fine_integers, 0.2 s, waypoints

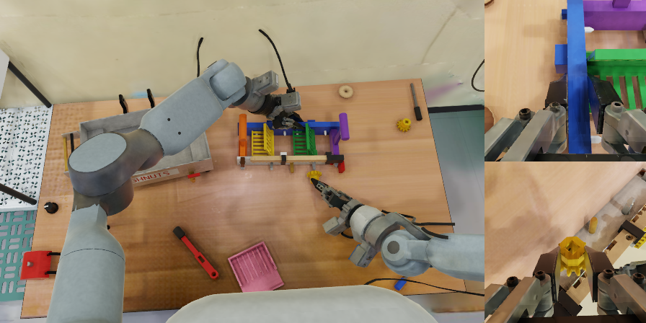R 414 -191 33, 74 45 -50, 5 70 71, 22. L 579 -169 48, -3 -70 -71, -100 4 0, 16. Camera 101 26 965, 38 -2 -92, -6 -100 0
41387,-19093,3335,4529,21753,8794,2185,57929,-16916,4842,17181,-17953,7074,1604

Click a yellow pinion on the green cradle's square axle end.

42150,-19162,3394,4635,21745,8840,0,58022,-16875,4843,17147,-17950,7067,0
